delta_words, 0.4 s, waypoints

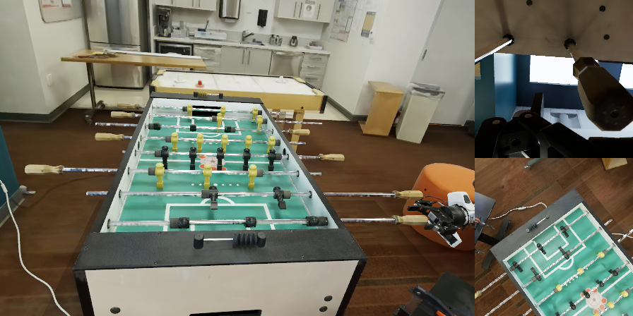R 692 599 795, -99 2 -14, 14 7 -99, 88. Camera 679, 5 47 88, 100 -10 0

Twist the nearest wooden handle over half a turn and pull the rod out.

R right 3 down 5 near 5 tipnear 1 close 1
